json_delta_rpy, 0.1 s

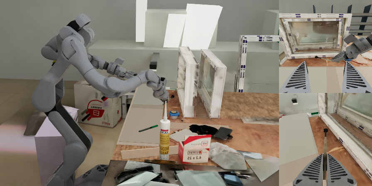R 535 195 64, 23 70 -68, 94 -34 -3, 9. L 340 257 207, 94 0 -35, 0 -100 -1, 119. Camera 544 -1768 840, -9 93 -34, 100 10 0

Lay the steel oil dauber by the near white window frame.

{"right": {"position": {"x": 2.4, "y": 11.1, "z": -5.5}, "rotation": {"roll": 0.1, "pitch": -0.1, "yaw": 0.9}, "grip": 0.01}}
